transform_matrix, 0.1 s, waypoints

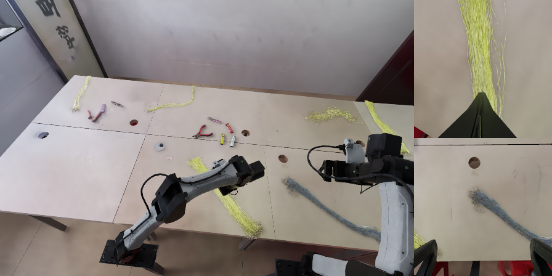R 275 -384 315, 47 0 -88, 0 -100 0, 98. L 284 -13 116, 30 20 -93, 61 -79 2, 0. Camera -95 53 900, 63 3 -78, 9 -100 3
right matrix: 0.881 0.003 0.474 0.275 0.002 -1.000 0.003 -0.384 0.474 -0.002 -0.881 0.315; gripper: 0.098
left matrix: 0.733 0.612 0.298 0.284 0.578 -0.791 0.201 -0.013 0.358 0.025 -0.933 0.116; gripper: 0.000

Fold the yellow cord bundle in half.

left matrix: 0.727 0.650 0.219 0.282 0.615 -0.760 0.213 -0.017 0.305 -0.020 -0.952 0.098; gripper: 0.042
